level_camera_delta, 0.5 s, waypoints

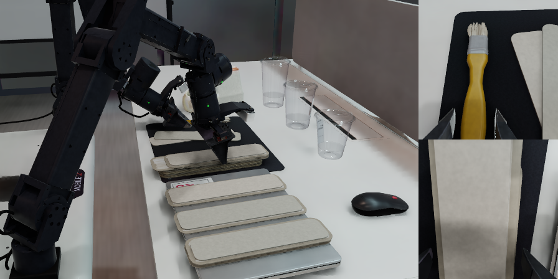R 18 438 930, 23 97 6, 30 -1 -95, 81. L -67 463 1180, 80 58 16, 20 0 -98, 36. Camera 475, 0 40 92, 100 0 0

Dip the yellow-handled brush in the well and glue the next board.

R500499500500500500482 L499501500500501501464
